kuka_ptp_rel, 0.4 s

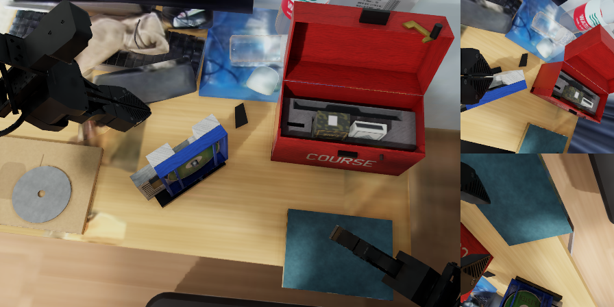R joints -19 -92 73 -145 58 11 22, 270 -149 95, 45 50 -74, 22 74 63, 70. L joints -50 81 -34 -130 59 64 -42, 399 215 273, 24 -51 -83, -91 -43 0, 2. Camera 155 49 835, 33 4 -94, 11 -99 0

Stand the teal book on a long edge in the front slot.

R: PTP_REL {A1 12.41, A2 0.38, A3 16.58, A4 2.31, A5 5.28, A6 21.20, A7 -33.96}
R: GRIP(53.5)
L: GRIP(1.6)
